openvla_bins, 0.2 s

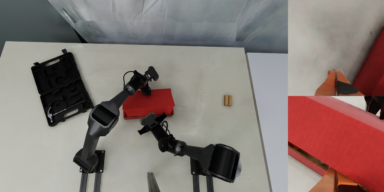R 14 108 892, -40 -44 81, 83 -55 10, 0. L -3 -61 984, 10 15 98, 50 84 -18, 0. Camera 971, 0 -31 -95

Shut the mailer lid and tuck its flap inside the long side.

128 130 128 127 128 128 0 129 127 128 128 128 128 0
